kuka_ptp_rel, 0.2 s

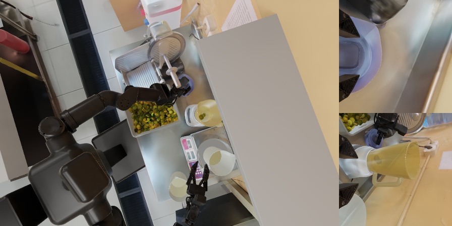R joints 75 -81 -67 -126 -74 16 15, 471 -265 400, 66 59 -47, 67 -75 1, 42. L joints 109 172 56 -35 141 -1 33, 672 198 62, 60 19 -78, 31 -95 1, 64. Camera 438 12 1362, 2 5 -100, 87 -49 0

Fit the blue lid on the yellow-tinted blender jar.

R: GRIP(42.9)
L: PTP_REL {A1 1.26, A2 1.61, A3 -0.20, A4 3.71, A5 0.23, A6 1.17, A7 -1.29}
L: GRIP(62.6)
